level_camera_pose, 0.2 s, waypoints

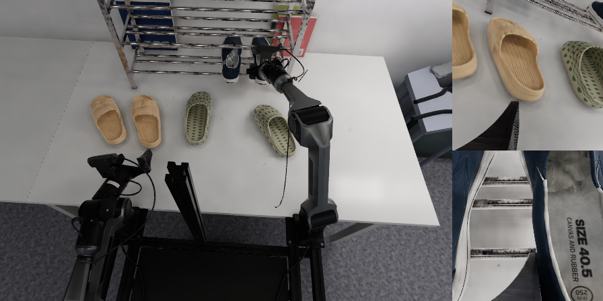R 164 783 775, 2 73 68, 100 -1 -2, 68. L -276 752 378, 18 38 91, 93 -36 -4, 100. Camera 892, 2 88 47, 100 -2 0
R541696444502573568600499498068 L431688344518538591593464496100

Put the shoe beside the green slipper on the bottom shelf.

R541696444502573568600499498088
